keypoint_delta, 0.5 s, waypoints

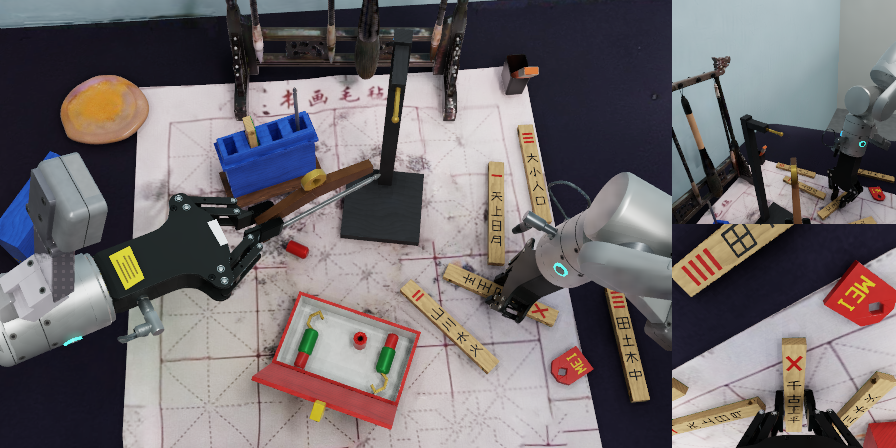R 181 794 279, -23 96 12, -44 1 -90, 18. L -57 565 260, 84 23 49, 50 1 -87, 8. Camera 808, 0 91 41, 100 0 0

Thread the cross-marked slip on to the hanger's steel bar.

R500501497492500484508500516 L500500500496500507504500493
